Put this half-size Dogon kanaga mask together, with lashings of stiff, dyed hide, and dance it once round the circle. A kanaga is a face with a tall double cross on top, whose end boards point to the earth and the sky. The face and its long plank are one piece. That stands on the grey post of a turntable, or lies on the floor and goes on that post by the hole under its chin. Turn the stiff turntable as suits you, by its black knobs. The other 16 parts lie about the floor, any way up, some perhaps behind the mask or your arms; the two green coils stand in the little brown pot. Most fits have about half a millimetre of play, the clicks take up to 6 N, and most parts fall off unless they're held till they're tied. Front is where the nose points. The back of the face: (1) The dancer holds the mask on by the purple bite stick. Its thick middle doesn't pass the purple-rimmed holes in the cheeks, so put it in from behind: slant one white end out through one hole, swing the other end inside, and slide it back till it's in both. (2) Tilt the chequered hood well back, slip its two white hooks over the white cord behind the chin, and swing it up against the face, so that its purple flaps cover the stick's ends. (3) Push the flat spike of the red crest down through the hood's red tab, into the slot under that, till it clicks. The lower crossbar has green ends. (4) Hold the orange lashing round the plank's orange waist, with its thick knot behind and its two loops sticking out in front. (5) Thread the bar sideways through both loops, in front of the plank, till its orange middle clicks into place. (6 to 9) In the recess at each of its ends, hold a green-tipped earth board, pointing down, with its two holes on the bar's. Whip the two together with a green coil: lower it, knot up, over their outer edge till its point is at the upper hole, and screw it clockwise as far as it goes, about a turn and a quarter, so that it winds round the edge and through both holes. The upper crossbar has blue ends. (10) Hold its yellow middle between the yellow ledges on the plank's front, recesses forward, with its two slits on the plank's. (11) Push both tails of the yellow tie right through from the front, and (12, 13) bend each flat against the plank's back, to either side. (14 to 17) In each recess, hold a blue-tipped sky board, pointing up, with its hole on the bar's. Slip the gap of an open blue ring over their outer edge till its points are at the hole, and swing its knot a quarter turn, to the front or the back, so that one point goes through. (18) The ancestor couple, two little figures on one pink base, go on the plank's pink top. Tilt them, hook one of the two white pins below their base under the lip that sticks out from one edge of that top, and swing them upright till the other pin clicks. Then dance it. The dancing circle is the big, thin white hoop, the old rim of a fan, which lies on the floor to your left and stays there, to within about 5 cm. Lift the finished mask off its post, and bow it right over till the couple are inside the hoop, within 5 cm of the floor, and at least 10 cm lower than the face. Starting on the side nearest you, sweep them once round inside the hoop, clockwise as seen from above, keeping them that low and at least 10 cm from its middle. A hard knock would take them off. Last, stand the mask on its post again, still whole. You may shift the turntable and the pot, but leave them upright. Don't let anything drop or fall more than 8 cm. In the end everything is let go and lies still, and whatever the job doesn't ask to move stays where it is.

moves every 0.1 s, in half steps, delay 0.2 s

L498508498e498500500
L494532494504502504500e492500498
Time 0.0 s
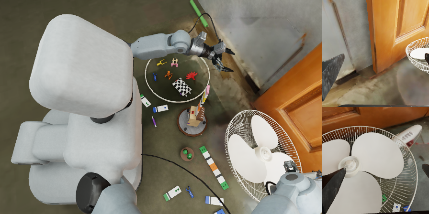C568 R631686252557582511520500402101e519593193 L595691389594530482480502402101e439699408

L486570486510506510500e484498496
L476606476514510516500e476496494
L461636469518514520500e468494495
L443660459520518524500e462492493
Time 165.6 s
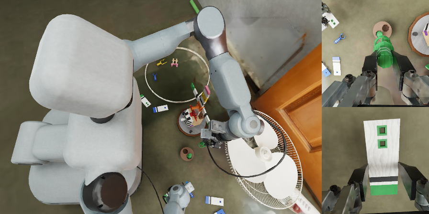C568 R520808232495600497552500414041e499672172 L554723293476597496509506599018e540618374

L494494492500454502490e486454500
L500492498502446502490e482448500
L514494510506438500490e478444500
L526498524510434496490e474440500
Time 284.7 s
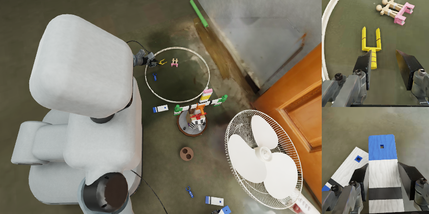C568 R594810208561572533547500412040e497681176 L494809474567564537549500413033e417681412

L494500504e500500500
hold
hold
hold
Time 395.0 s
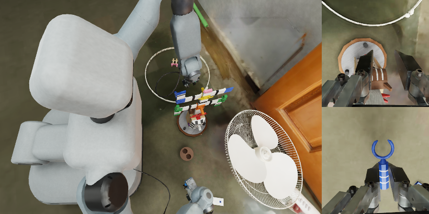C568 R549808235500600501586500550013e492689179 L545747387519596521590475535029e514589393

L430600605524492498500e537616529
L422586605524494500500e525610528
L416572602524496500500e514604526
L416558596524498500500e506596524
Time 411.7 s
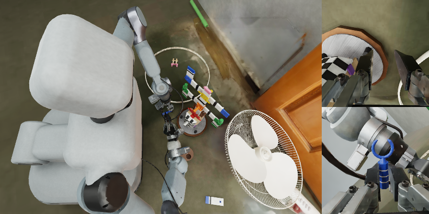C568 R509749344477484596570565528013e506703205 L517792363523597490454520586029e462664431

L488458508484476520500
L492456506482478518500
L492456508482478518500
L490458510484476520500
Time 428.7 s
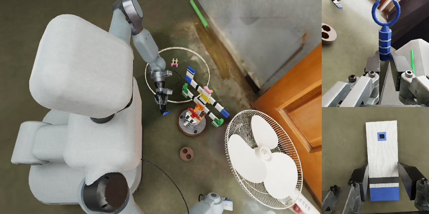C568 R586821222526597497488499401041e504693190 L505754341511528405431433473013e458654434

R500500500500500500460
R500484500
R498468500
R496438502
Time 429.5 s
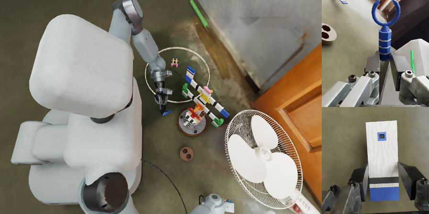C568 R584810221525597495488499401041e501688183 L505754341511528405431433473013e458654434

hold
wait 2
R504496500e498500498
R512492492498498496490e498498498
R526484482494496492490e500496496
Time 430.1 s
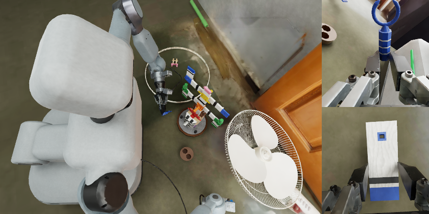C568 R584808222526597496489499401041e501687182 L505754341511528405431433473013e458654434

R536476473490494488490e500496496
R551466463486492486490e502494496
R563454455482490482490e504492496
R573444449478488480490e502492496
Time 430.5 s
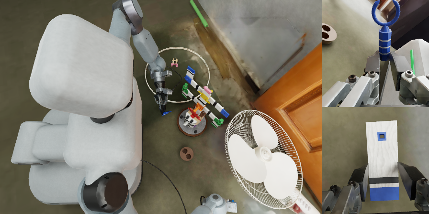C568 R589805218531595492493494400041e500686182 L505754341511528405431433473013e458654434

R577434443476488478490e502492494
R585420442474488476490e502490494
R589408436472488475490e502488492
R593396436469486473490e502488492
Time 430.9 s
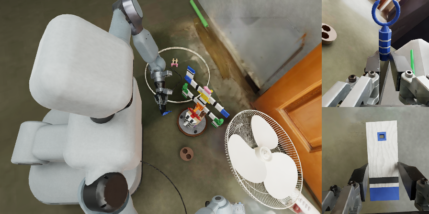C568 R604793207546586480500477403041e501685181 L505754341511528405431433473013e458654434

R593382434465486471490e502486492
R591370438463488471490e504486492
R589356440461490469490e504488494
R585344444459490467490e502486492
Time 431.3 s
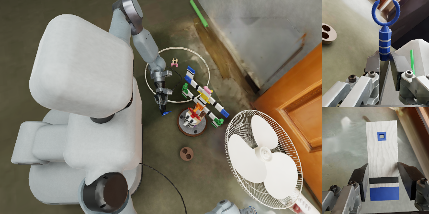C568 R623770193565568466503453412041e501683179 L505754341511528405431433473013e458654434

R575334447459490467490e500486490
R567326453457490467490e500486490
R557318459457492467490e502486492
R547316469457494467490e502486492
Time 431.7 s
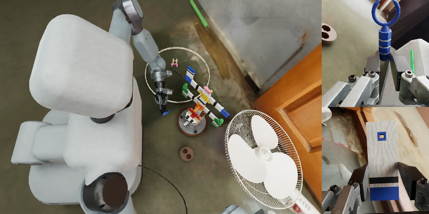C568 R640737182581537455495428431041e502680178 L505754341511528405431433473013e458654434

R538312475457496467490e504486494
R526316484457498469490e502486494
R514318492457500469490e502486494
R502324500459500469490e500486492
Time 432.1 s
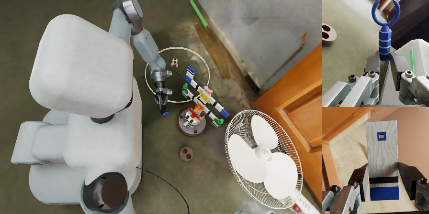C568 R649699177588501453478412457041e502677177 L505754341511528405431433473013e458654434

R494334504461500471490e498488492
R486344508461500471490e498488492
R480356514463502473490e500488494
R476370518468502477490e500490494
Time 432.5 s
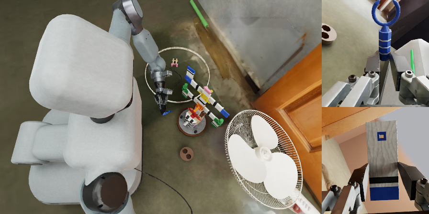C568 R650663178585467459458410486041e502675175 L505754341511528405431433473013e458654434

R474382520472502479490e500490494
R474396518474502478490e500490496
R474412520476502480490e502492496
R476430516480504484490e500494496
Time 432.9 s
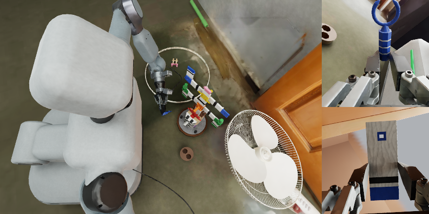C568 R645637183577444469444418507041e502673174 L505754341511528405431433473013e458654434

R480444510484504488490e500494496
R486458508490502492490e498496498
R490474504494500496490e498498498
R496488502e500498498
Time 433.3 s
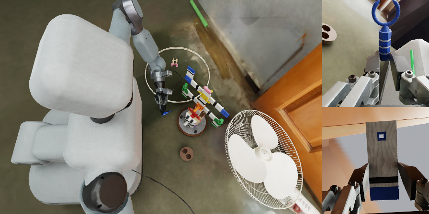C568 R640624187570433476436426519041e502672174 L505754341511528405431433473013e458654434

R498496498
hold
hold
hold
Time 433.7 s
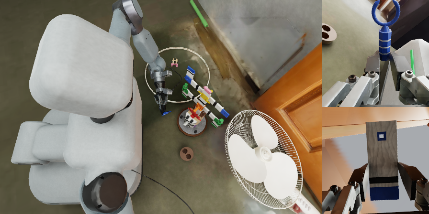C568 R639622187569432477435427521041e502672173 L505754341511528405431433473013e458654434

hold
R502502508e502502502
R507508532496494502490e502504504
R513516566492486506490e502508506
R516526600488478510490e502510506
R514536632484472512490e504512508
R511548658480468514490e504514510
R501560682474464516490e504516512
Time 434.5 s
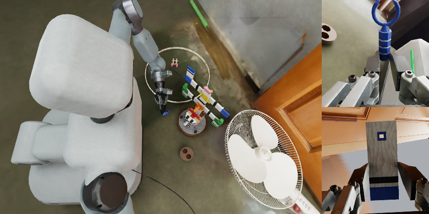C568 R642625202575434491436425519041e502673174 L505754341511528405431433473013e458654434

R490572700468462519490e504518512
R474584711464462521490e504520514
R456596715460462521490e502522516
R436608713456462519490e502524516
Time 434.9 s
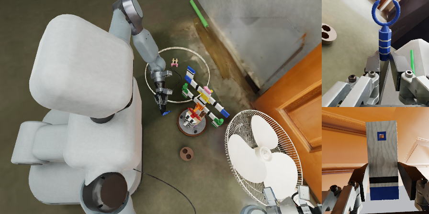C568 R642638241581446524441421520041e503676177 L505754341511528405431433473013e458654434

R422616703452466517490e502524518
R409622688450470513490e502524518
R401620668448472509490e502524518
R399620644446476505490e500524518
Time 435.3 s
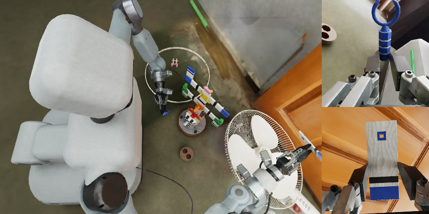C568 R629662284576472559445423534041e504681180 L505754341511528405431433473013e458654434

R402610618446482499490e500524518
R408602594446486495490e498522518
R417586572448490491490e498522518
R431568551454494487490e498522516
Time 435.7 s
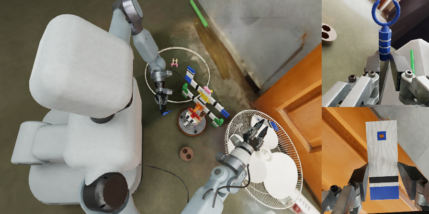C568 R610687311566502575440441555041e504686183 L505754341511528405431433473013e458654434

R441550535458498483490e498520516
R452536523462502481490e498518514
R462518515468502481490e498518514
R472508509474504482490e498516514
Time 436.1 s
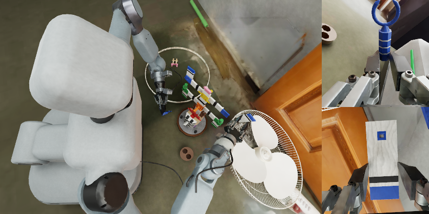C568 R597702320567521571434471570041e504690187 L505754341511528405431433473013e458654434

R480500502478506484490e498514512
R482496502484504486490e498510510
R488492502490502488490e498508506
R492496502494500494490e498504504
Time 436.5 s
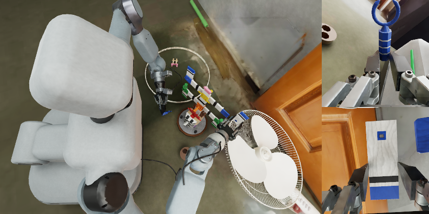C568 R593703320573526564435495576041e503692189 L505754341511528405431433473013e458654434

R496498502e500502502
hold
hold
hold
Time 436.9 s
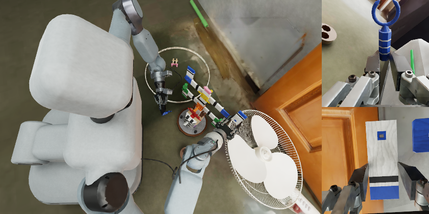C568 R592703320574525563435500576041e503693190 L505754341511528405431433473013e458654434

hold
R486498514
R474496526
R465496537502498498490
R467498533
R476500522
R482498518
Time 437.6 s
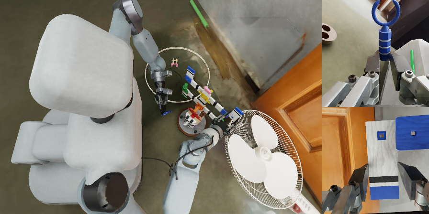C568 R587702325574524562435501576041e503696193 L505754341511528405431433473013e458654434

R484500516502498500490
R482500516
R486500512
R488498512
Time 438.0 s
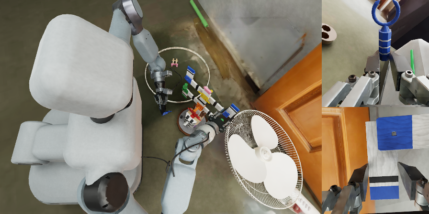C568 R584701329574524563435500576041e503698195 L505754341511528405431433473013e458654434

R486500506
R486502500e486508500
R486502498e486508498
R492500496
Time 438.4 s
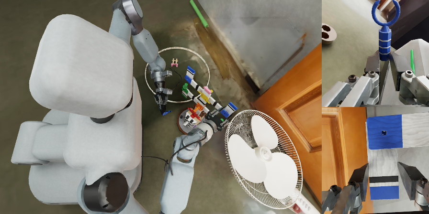C568 R582701330573523564435500576041e503699196 L505754341511528405431433473013e458654434

R496498498
hold
hold
hold
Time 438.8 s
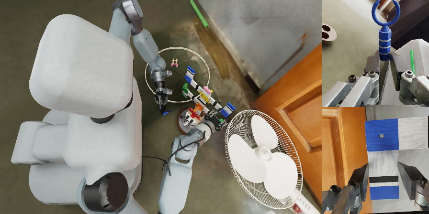C568 R580701330573524564435500576041e502699196 L505754341511528405431433473013e458654434

R498498500
R498498498
R498498498
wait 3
L500500502e500500500
L504500510502504496490e504496500
L508502520506508490490e506492502
L517504532512512484490e508486502
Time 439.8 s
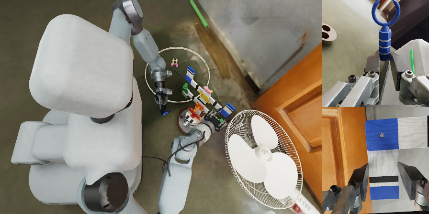C568 R580701330573524564434500576041e501699196 L504754341511528405430434473013e458653434

L521504544514514480490e508480504
L527500554516516476490e508476504
L527502564520520474490e506472504
L531500573521520472490e502470504
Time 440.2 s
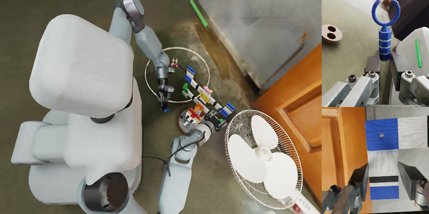C568 R580701330573524564434500576041e501699196 L507754348505534406420445475013e460651435

L536500583523520472490e500470504
L536498593525520472490e494470502
L538496597527520471490e490470502
L534494603527520471490e486472502
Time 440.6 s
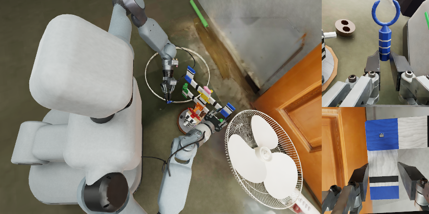C568 R580701330573524564434500576041e501699196 L512754363499548413408466482013e460645435

L532490605526520474490e484476500
L530490607526516476490e480480500
L528490604526514478490e476484500
L522488600524514480490e474490498
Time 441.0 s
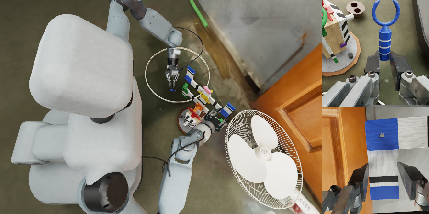C568 R580701330573524564434500576041e501699196 L517753384497565424401487493013e457640436

L522488594522514482490e474496498
L516490588522512484490e474502498
L513492578520510486490e472508499
L511492566516508488490e476512498
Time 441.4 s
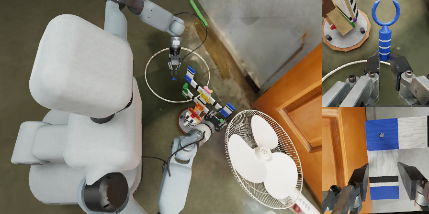C568 R580701330573524564434500576041e501699195 L521752403499577437400501503013e453638435

L511492554512506490490e482512498
L509494544510504492490e486508498
L505498532506502496490e492506498
L502498518504502498490e496504500
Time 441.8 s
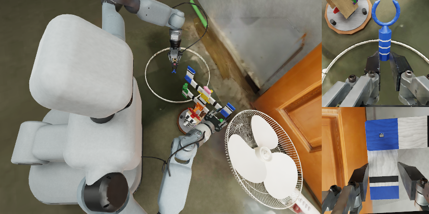C568 R580701330573524564434500576041e501699195 L522751416502584445401508510013e448639435

L502500510e496502500
hold
hold
hold
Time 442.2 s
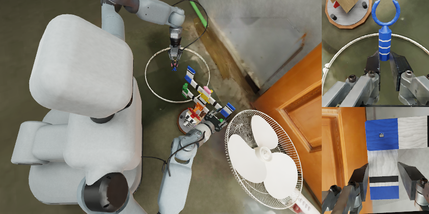C568 R580701330573524564434500576041e501699195 L523750419502585448401510511013e448640435

hold
L506500500500502498490e502500500
L530498495504506494490e518498502
L564496489510514490490e540492503
L598490478514522484490e564486505
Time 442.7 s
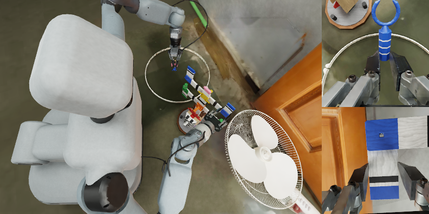C568 R580701330573524564434500576041e501699195 L524751419503585448401511512013e449640435

L621484466516528478490e580482501
L643476451519534472490e594472496
L663460437521542468490e610460488
L672444415521550464490e618452478
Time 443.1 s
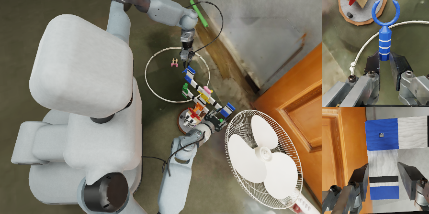C568 R580701330573524564434500576041e501699195 L545749415507590458407521530013e463636435

L674430393521556460490e621442466
L666418369521560460490e619432452
L651408349521564460490e617424438
L631404332519568460490e609416422
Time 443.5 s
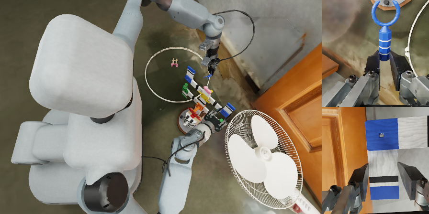C568 R580701330573524564434500576041e501699195 L581737397519593468434536566013e487626429

L603404320519572464490e598410410
L571410315521574468490e586408398
L539420317522574474490e570408389
L509434328522572480490e554412383
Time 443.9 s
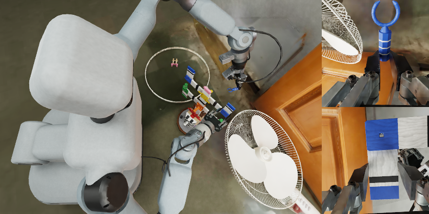C568 R580701330573524564434500576041e501699195 L607717362530590469487536592013e509608413

L485450348524570484490e538418383
L468464371524564490490e526426386
L456476395524556496490e514436390
L453486419524550498490e506446400
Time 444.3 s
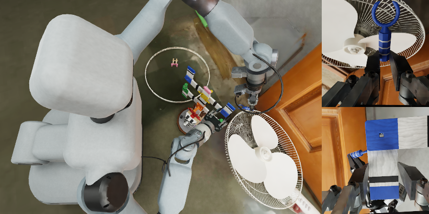C568 R580701330573524564434500576041e501699195 L609704327527591469541519589013e520591389

L453494441522542500490e498458414
L459498461518532502490e497468430
L470500477514522502490e495478448
L482500488508514500490e495486470
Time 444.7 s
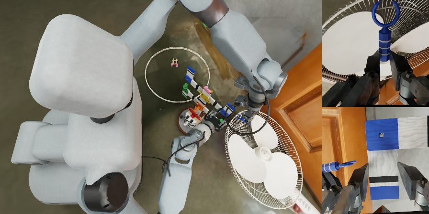C568 R580701330573524564434500576041e501699195 L600701312519595476569505572013e521581370

L490502496504506500490e498494488
L496502500
L496502500
L496502498
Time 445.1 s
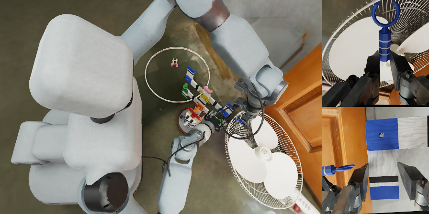C568 R580701330573524564434500576041e501699195 L597701309517596479575501566013e520578364

L496502498
L496502498
L496502498
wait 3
L496508504
L494518506
L492522508502500500490
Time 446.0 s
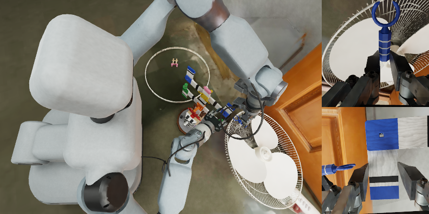C568 R580701330573524564434500576041e501699195 L596701310517596480575501566013e520578364

L490520510
L490518506
L492518506
L492518506502500502490
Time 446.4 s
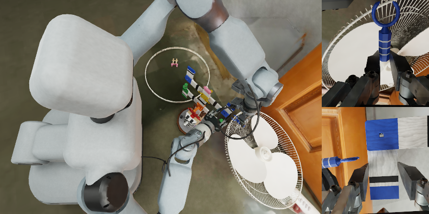C568 R580701330573524564434500576041e501699195 L595704311518597481576499566013e521578364

L492516506
L494512504
L496508504
L498506502
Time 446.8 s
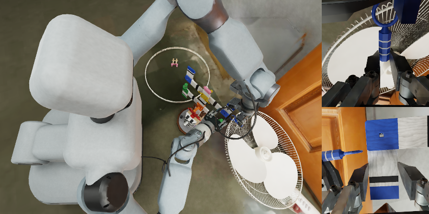C568 R580701330573524564434500576041e501699195 L594707312517597482576499565013e521579364

L500504502
L500504502
L500504500
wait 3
L498504504
L498504506
L494502510
L492502510
